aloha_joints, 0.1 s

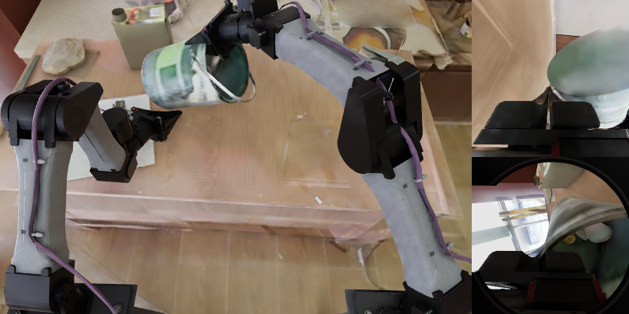R joints 31 146 135 -19 -21 73, 533 119 294, 50 73 -47, -19 -43 -88, 6. L joints -3 147 53 80 20 -86, 488 189 92, 88 -40 -24, 22 -9 97, 0. Camera -28 3 759, 49 2 -87, 2 -100 -1
[-0.057, 2.573, 0.918, 1.399, 0.356, -1.495, 0.00, 0.544, 2.557, 2.364, -0.330, -0.371, 1.272, 0.07]

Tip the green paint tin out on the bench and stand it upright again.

[-0.057, 2.573, 0.918, 1.399, 0.356, -1.496, 0.00, 0.546, 2.537, 2.398, -0.233, -0.427, 1.356, 0.00]
